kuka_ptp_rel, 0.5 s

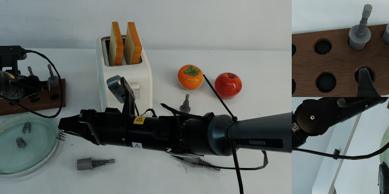R joints 42 121 -71 -47 -46 94, 329 167 145, 24 96 -16, 38 -25 -89, 14. L joints 4 110 -69 -2 5 -1, 511 323 80, 72 5 -69, 6 -100 0, 36. Camera 19 29 507, 73 -2 -68, -1 -100 2

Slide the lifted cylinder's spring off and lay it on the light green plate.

R: PTP_REL {A1 0.00, A2 0.14, A3 0.00, A4 0.00, A5 0.00, A6 0.00}
R: GRIP(10.0)
L: PTP_REL {A1 -2.39, A2 -13.41, A3 14.99, A4 -0.36, A5 -3.06, A6 0.08}
L: GRIP(35.3)
